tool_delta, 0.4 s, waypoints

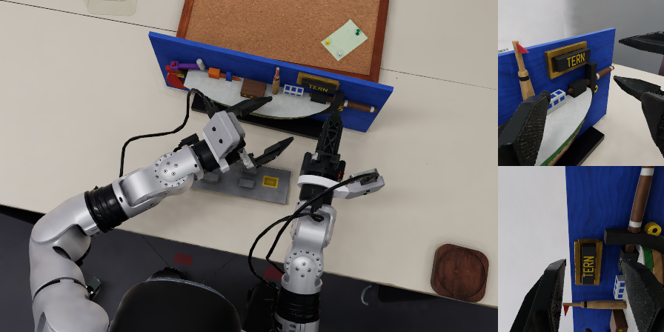R 129 763 279, 25 0 97, 1 100 0, 43. L 41 762 280, 88 1 47, 47 0 -88, 68. Camera 940, 0 96 26, 100 0 0

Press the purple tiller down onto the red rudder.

R517505473517484463539 L500455479527486483452
